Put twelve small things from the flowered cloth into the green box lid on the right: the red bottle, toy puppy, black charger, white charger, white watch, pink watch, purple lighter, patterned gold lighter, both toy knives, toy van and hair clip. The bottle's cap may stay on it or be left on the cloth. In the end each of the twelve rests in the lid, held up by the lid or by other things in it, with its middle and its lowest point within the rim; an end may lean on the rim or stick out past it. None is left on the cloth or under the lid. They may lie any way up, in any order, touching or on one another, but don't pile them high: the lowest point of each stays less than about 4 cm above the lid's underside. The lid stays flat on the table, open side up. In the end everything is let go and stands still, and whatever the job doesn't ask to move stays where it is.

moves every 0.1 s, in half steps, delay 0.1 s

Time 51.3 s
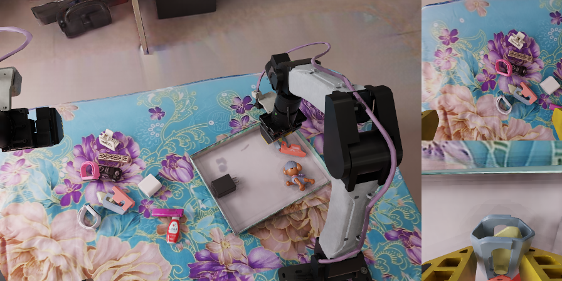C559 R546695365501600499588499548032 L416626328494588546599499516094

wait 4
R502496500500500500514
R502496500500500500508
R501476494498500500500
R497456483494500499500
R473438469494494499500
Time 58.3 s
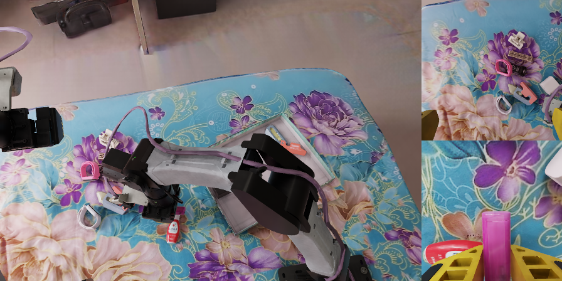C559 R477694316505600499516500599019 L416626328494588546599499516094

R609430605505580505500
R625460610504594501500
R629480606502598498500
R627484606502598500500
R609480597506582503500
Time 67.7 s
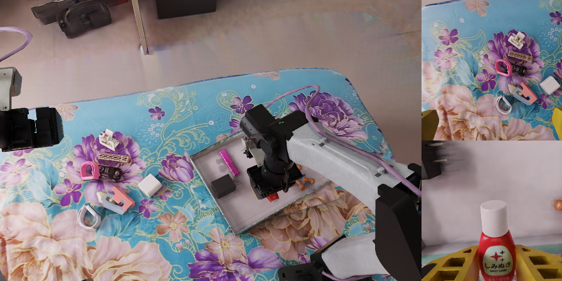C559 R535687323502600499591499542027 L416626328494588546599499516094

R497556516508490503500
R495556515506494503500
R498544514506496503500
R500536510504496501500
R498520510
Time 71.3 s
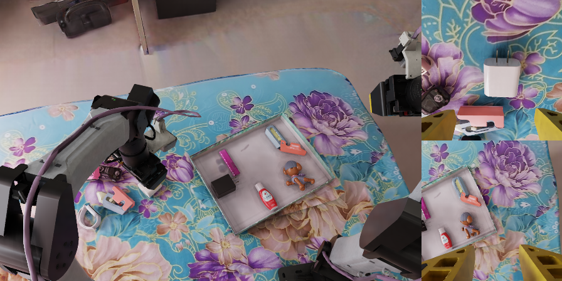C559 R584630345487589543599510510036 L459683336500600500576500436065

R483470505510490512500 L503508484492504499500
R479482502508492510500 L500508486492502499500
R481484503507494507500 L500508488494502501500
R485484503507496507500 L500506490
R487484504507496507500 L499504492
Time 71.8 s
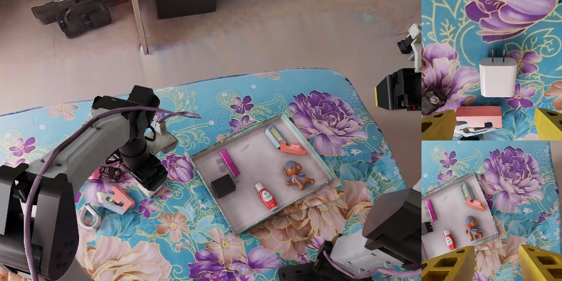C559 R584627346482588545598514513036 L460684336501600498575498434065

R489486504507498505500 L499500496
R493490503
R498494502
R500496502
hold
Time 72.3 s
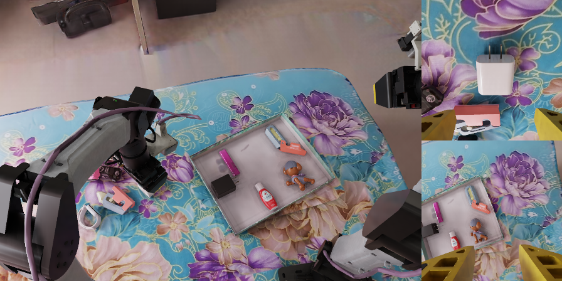C559 R582626346479586547598516515036 L460684335500600496575497434065

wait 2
L506516511504500499500
L515534521506500499500
L515552521506500499500
L513562521506498499500
L507556518507498497500
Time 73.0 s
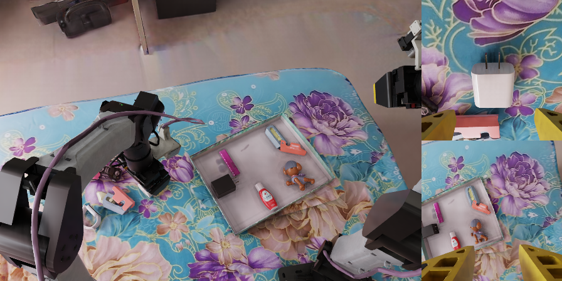C559 R582626346479586547598516515036 L461690335500600495574497433065

L503546517507496497500
L504536513506496499500
L503530509
L501518508
L502510511
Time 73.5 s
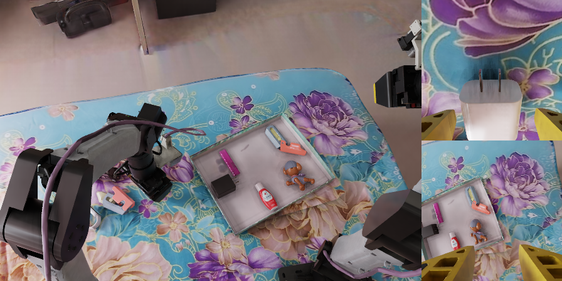C559 R582626347479586547598516515036 L461699334500600494574497433065

L502502513
L502502511
L501502508
L501502508
L501502506
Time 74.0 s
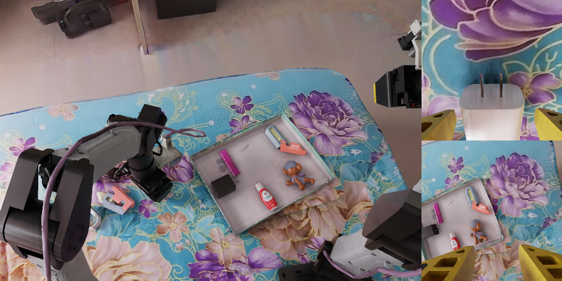C559 R582626347479585547598516515036 L461699335500600496574497433065

L499500504
hold
hold
hold
L498500500498502500492
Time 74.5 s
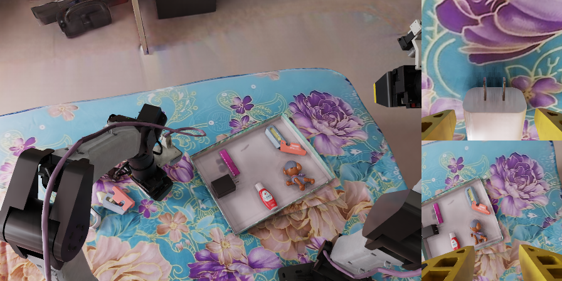C559 R582626347479585547598516515036 L461699336500600497575498434065

L498500500498502500492
L500500500498500500484
L500498500498500500484
L500498500500500500484
L500496500500502500484
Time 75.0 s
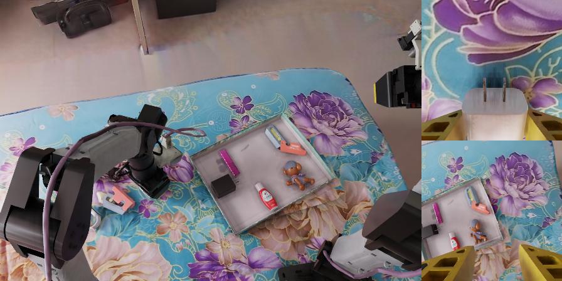C559 R583626347479586547598516514036 L461700335500600496575497434044

L501474496498502502484
L499450492496500501492
L520418504498492502492
L542396516500482500492
L589406534504454499490
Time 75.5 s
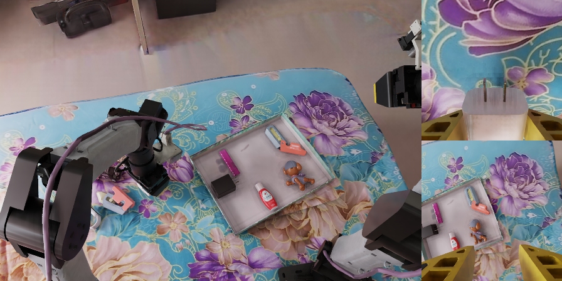C559 R583626347479586547598516514036 L462694336499600494576496435043

L623430540504430501490
L647472542496400501490
L653496541492378501490
L653502543494364501490
L653496543496360501490
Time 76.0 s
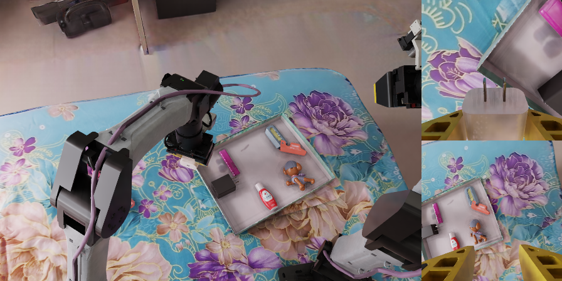C559 R583626347479586547598516514036 L491684348502600498596498472043

L642492535498372498490
L628494525499388496490
L586502509499416492490
L558510506502438490490
L521528496496460499490
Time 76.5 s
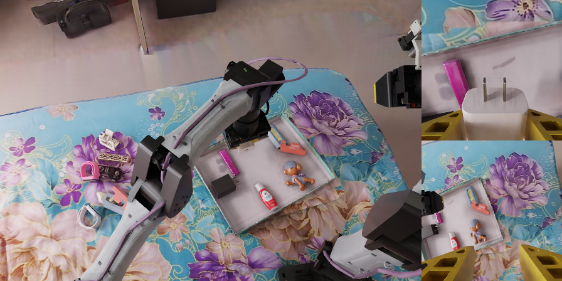C559 R583626347479586547598516514036 L521685356508600505594491534043

L511542504496474501490
L505556505495486505490
L500558502493492507490
L493546503495494507490
L485540505493496507490
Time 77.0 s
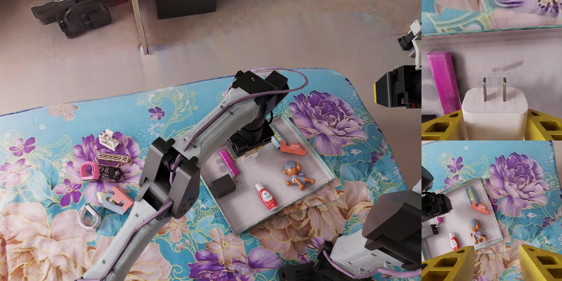C559 R583626347479586547598516514036 L522693355504600501589496546043

L489520506
L490508508
L491498506
L491496506
L491496505
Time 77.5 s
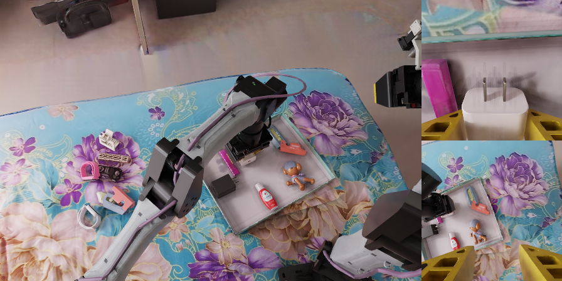C559 R583626347479586547598516514036 L521697355502600499589499546043

L493496505
L493498505
L495496503
hold
hold
hold
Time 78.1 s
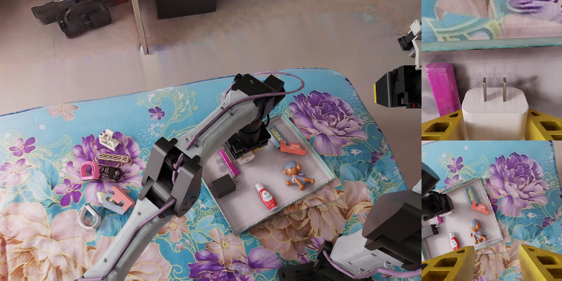C559 R583625347479586547598516514036 L520697355502600499588499547043

hold
hold
L500502500502500500514
L500502500502500500508
L498482498502500498505
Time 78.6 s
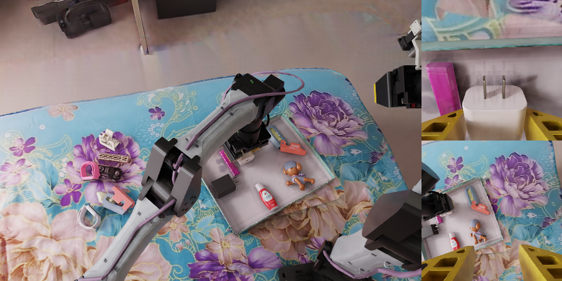C559 R583625347479586547598516514036 L520697355502600498588499547049

L497456495
L483432491504498499500
L468410486502494500500
L428406471504486499500
L388414456504476499500
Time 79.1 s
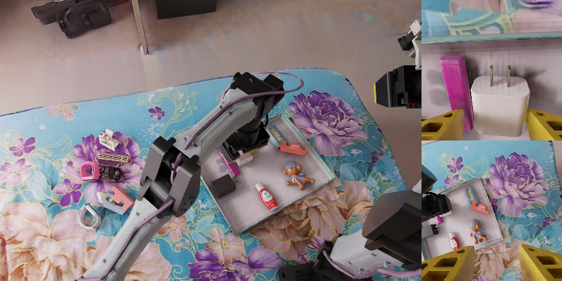C559 R583625347479586547598516514036 L518694353501600497588501548051

L359436446507466497523
L370452467516460489523
L375476470518456489512
L376488466518454491500
L375492461516454493500
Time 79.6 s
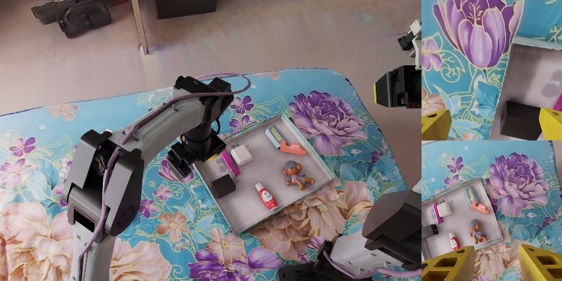C559 R583625347479586547598516514036 L487685338499600493575506566073

L371488459516454493500
L369486458513456494500
L368490452513460496500
L382492455511468498500
L396496457508476499500
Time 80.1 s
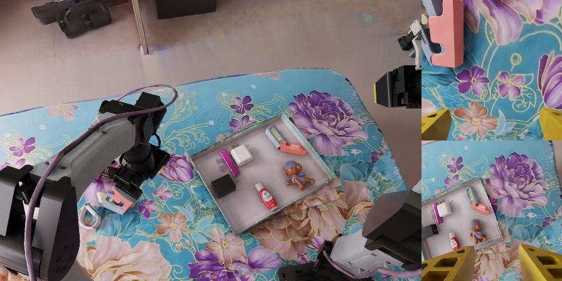C559 R583625347479586547598516514036 L459685327501600496550502586073

L424496470508486499500
L443498478506494499500
L470498487
L487496494506504501500
L498496498506506501500
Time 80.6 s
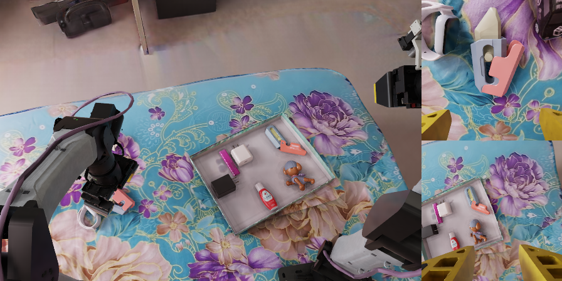C559 R583625347479586547598516514036 L445685321502600498539501592073

L500496498506504501500
L498496498504504501500
L498496498504504501500
L500496498
hold
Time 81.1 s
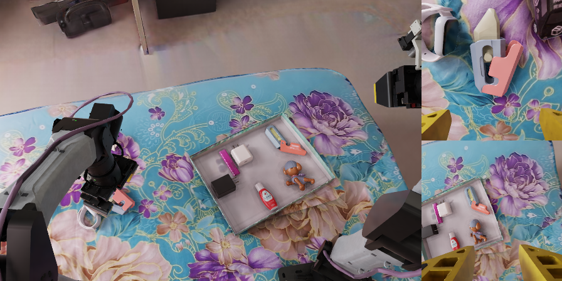C559 R583625347479586547598516514036 L445684321502600499541500591073

hold
hold
hold
L494520509504500499500
L491540519508500499500
L493558517506500499500
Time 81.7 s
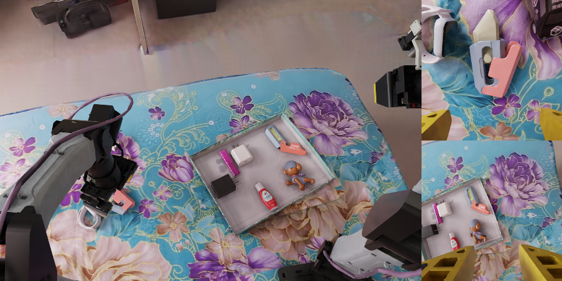C559 R583625347479586547598516514036 L445685321502600500542499591073

L493566519
L493564515
L494560509500498500500
L497548506498498500500
L497542504
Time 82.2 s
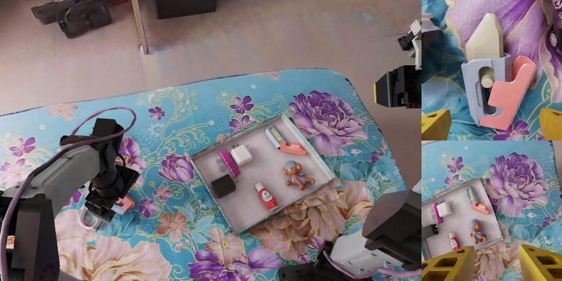C559 R583625347479586547598516514036 L444696321502600502542497591073

L498530502
L498520502
L497512504
L498510502
L496510499
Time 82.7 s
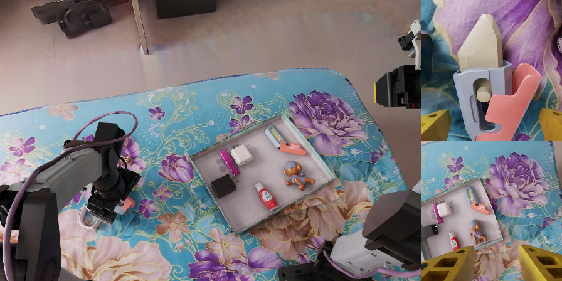C559 R583625347479586547598516514036 L444699322502600503542496591073

L496510497494498501500
L496508497
L498504500
hold
L499498504
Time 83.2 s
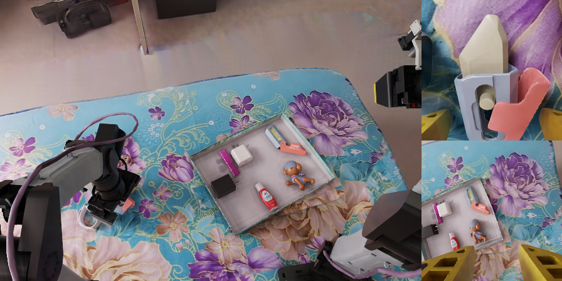C559 R583625347479586547598516514036 L444701321502600500542499591073

L500498502
L499496504
L499496504
hold
hold
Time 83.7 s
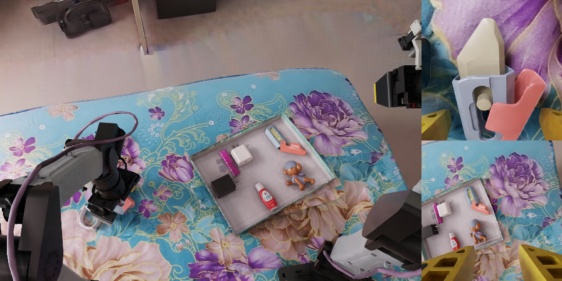C559 R583625347479586547598516514036 L443701322502600501541498591073

hold
hold
hold
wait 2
L500500500500502500494
L500500500500502500494
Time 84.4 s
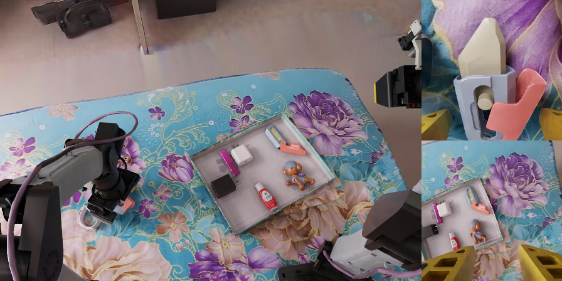C559 R583625347479586547598516514036 L443701322502600500541499591072

L500500500500500500489
L500500500500498500489
L500500500500500500489
L500500500500502500489
L501478494498502500489
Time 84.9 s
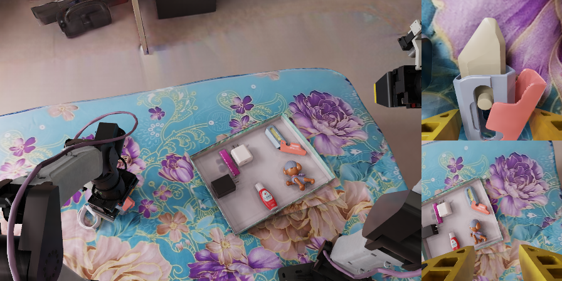C559 R583625347479586547598516514036 L443701322502600500541499591053

L500456490496500499489
L515426497496502499489
L528402501500504500489
L574410515502512498494
L614432520502518498494
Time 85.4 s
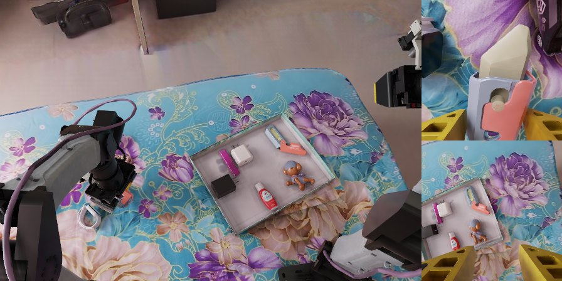C559 R583625347479586547598516514036 L445691324502600500543500590046

L646464524498522500494
L656490528494522499504
L657504532494524501500
L658502534496526499500
L660498535498530500500
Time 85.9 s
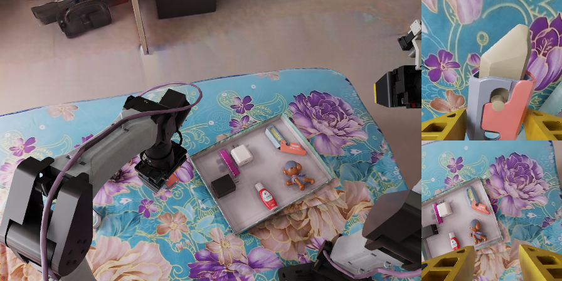C559 R583625347479586547598516514036 L475684333502600500561499579046

L661498533498532500500
L657500530498532502500
L654502527496534501500
L652502523498534502500
L651504517498534500500
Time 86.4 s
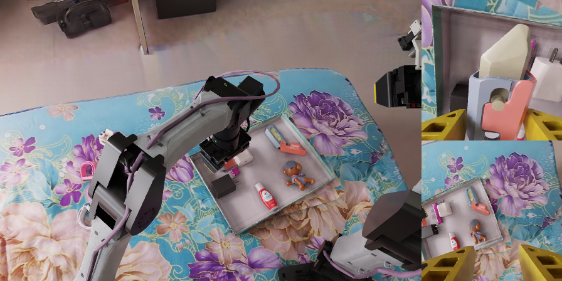C559 R583625347479586547598516514036 L511684345504600503577495563046

L635504508508530491500
L618508499515526484500
L577516489512518488500
L566518506513512484500
L549538513508508489500
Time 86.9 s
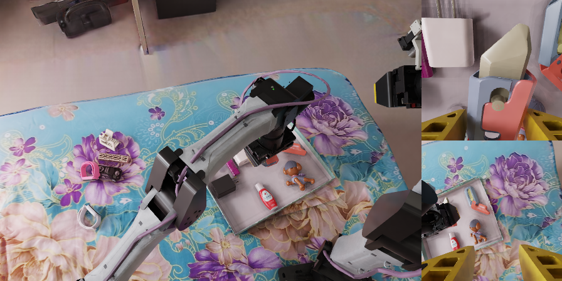C559 R583625347479586547598516514036 L535685349512599509586485549046

L533558510501506496500
L522570502495504503500
L515570497495504505500
L507550497495504503500
L498534500495504503500
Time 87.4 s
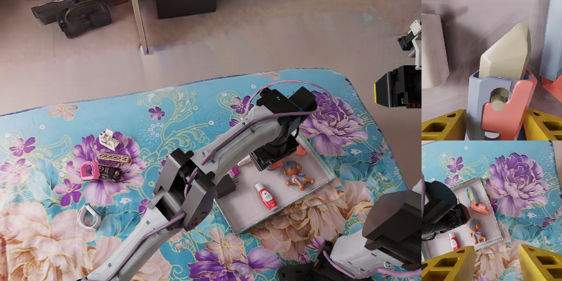C559 R583625347479586547598516514036 L538695350512599509586486549046

L500524500
L502522498
L502514500
L504508501
L504506501
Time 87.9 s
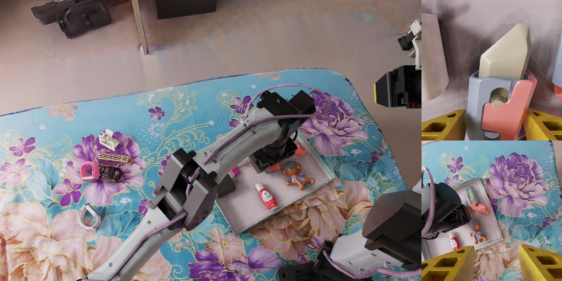C559 R583625347479586547598516514036 L537698350510599507587488548046

L504506501
L504506499
L504506499
L504504499
L504504499
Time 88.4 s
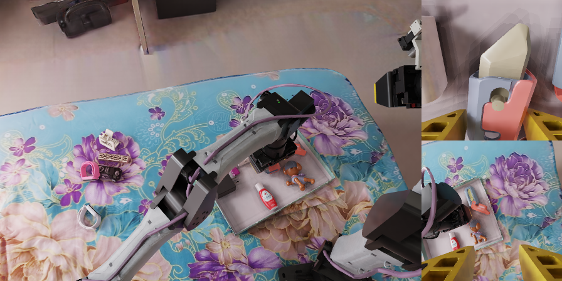C559 R583625347479586547598516514036 L537699350510599507587488547046

L504504499
L502504498
L502502498
L502504498
L502504498
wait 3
L498502498500500500514
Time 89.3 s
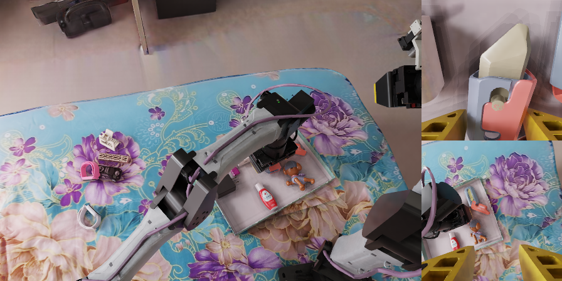C559 R583625347479586547598516514036 L538699350511599507587487547046

L498502498500500502508
L497474495
L490450490502500500500
L485422493505500497500
L481400495507500495500
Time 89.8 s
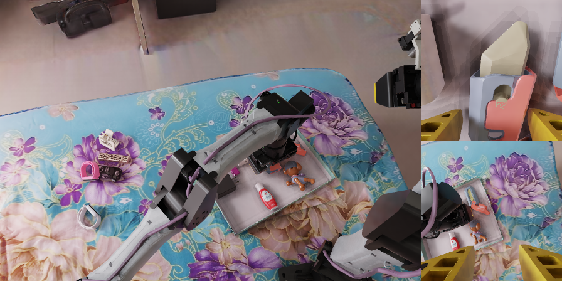C559 R583625347479586547598516514036 L537699349510599506587488547054

L443380500507502495500
L404376501502504500500
L360400501502504500479
L344426509504506499479
L335452501504510499489
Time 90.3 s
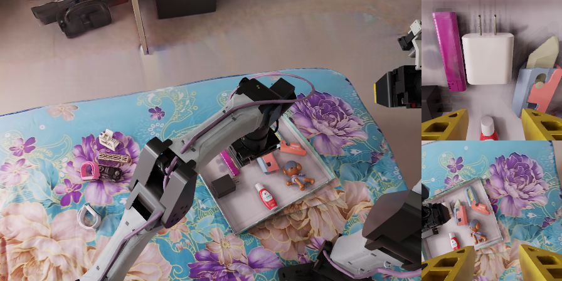C559 R583625347479586547598516514036 L520688347506600501588494548039

L350458510509516494500
L354460511512518492500
L354462511511520494500
L350462510513520494500
L348464508511522496500
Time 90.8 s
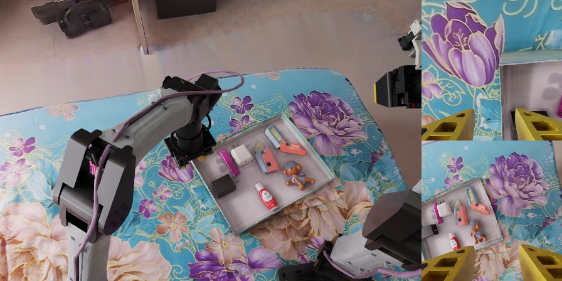C559 R583625347479586547598516514036 L484687344504600497589498546033

L345466503511522498500
L345468505508522499500
L343470501508524501500
L342472498508524503500
L356474497508522503500
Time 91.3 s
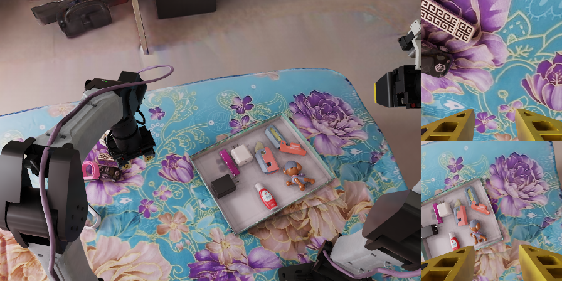C559 R583625347479586547598516514036 L450686344505600495591498541033

L370472497508522503500
L403472499509520506500
L427472499507518505500
L461472501507516505500
L481472503508512503500
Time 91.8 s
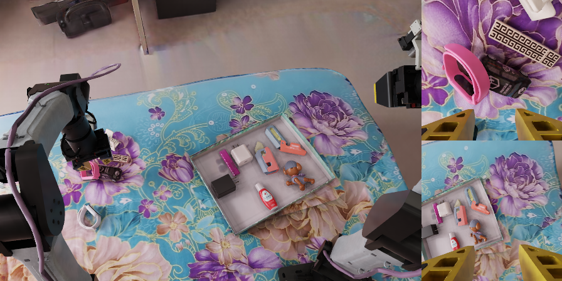C559 R583625347479586547598516514036 L428686342505600495593497536033

L489472504508508503500
L491472505508504503500
L491472505507502505500
L493472505507502505500
L493474505508500503500
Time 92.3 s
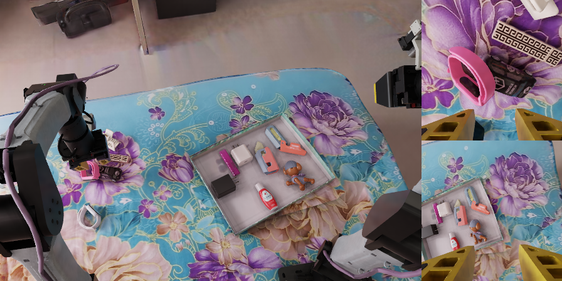C559 R583625347479586547598516514036 L427686342505600495595497532033

L495478505506500503500
L495486505
L497494504
hold
hold
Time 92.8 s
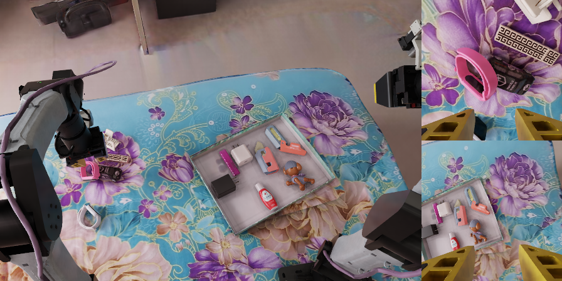C559 R583625347479586547598516514036 L427683343503600498595498531033

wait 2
L495518507504500501500
L487536514506500501500
L488552510
L493566505
L501564496496500499500
L503560494
L503550494494500499500
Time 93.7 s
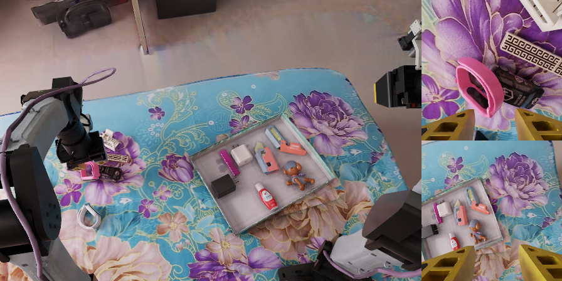C559 R583625347479586547598516514036 L425688344502600501595498532033

L503542494494500499500
L503534496494500499500
L501532494494500499500
L503532492492500499500
L503532492492500499500
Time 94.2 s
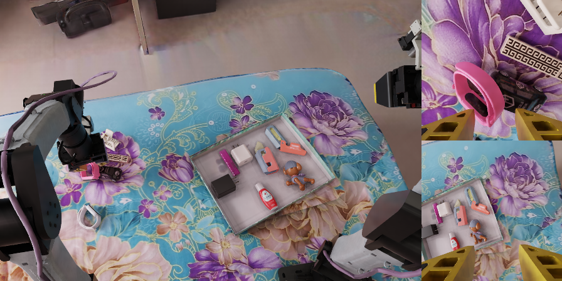C559 R583625347479586547598516514036 L425690344502600501595497532033

L503526492492500499500
L501516494
L500504498
hold
hold
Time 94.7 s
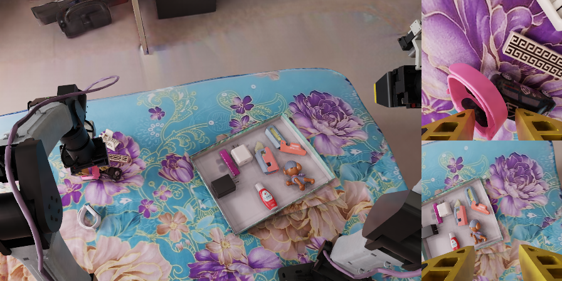C559 R583625347479586547598516514036 L425694343503600498595498532033

hold
L500498500500502500494
L502498500500502500494
L502500500500502500489
L500500500500502500489
L500500500500502500489
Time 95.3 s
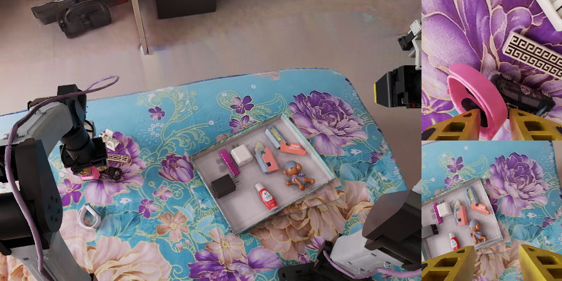C559 R583625347479586547598516514036 L425694343503600498595498532021

L500498500500502500490
L502500500500502500492
L500500500500500500492
L500500500500500500493
L500500500500500500495
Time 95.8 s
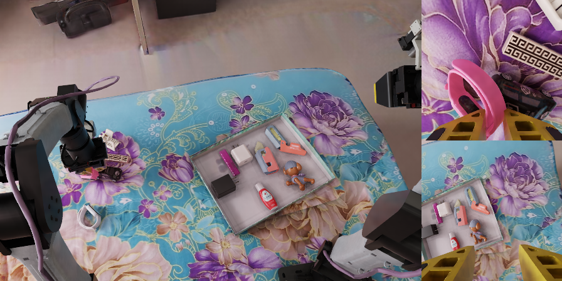C559 R583625347479586547598516514036 L425694343503600498595498531013

L502498500500500500504
hold
L501476494498500500500
L500454488496500499500
L514418490
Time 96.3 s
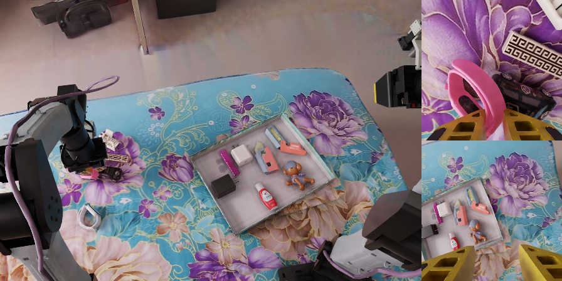C559 R583625347479586547598516514036 L425694342503600497595498531012

L526388501
L568390508504496501500
L610406507506492501500
L648440500502486498500
L664464501500480498500
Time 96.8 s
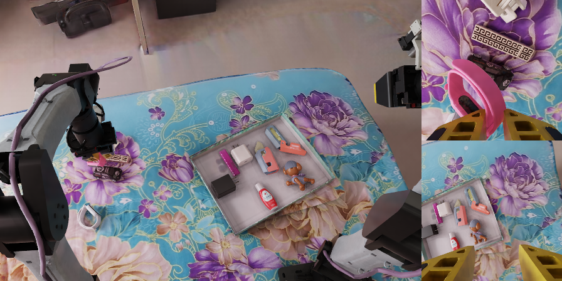C559 R583625347479586547598516514036 L437680345502600497596499528012

L666474505502472498500
L665484509500468498500
L665494509498466498500
L663498509496466499500
L666496505498466500500
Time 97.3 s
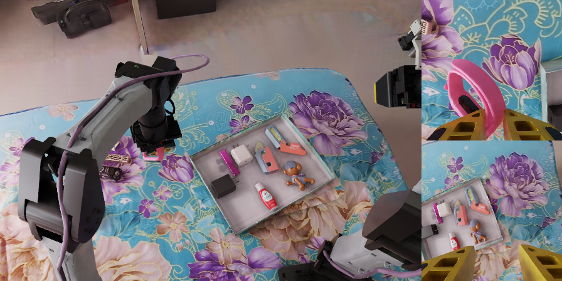C559 R583625347479586547598516514036 L472676347502600499594498533012

L666494501498468500500
L645498497498472500500
L620502497496474499500
L570516496496478499500
L531526497496482499500
